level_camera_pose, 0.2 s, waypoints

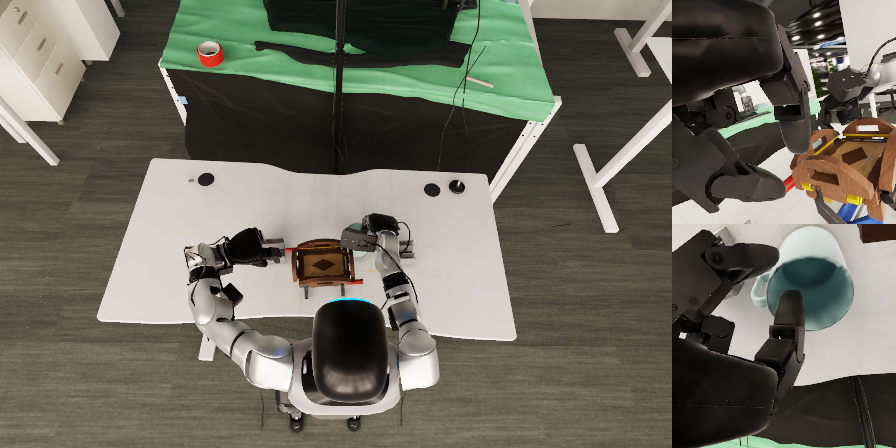R 110 1026 530, -25 97 -4, -18 0 98, 22, tips 4 68 130, 2 99 126, -44 44 62. L -148 942 425, 43 85 30, -88 47 -7, 24, tips 17 -65 130, 16 -93 132, -33 -36 59. Camera 1129, 2 87 50, 100 -2 0
R528757383475597496482500598022t500500500i500500500m500500500 L463735356543585530412547493024t500500500i500500500m500500500

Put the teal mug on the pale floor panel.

R526760382474597496481499598028t500501500i500499500 L463735356544585530412548493031
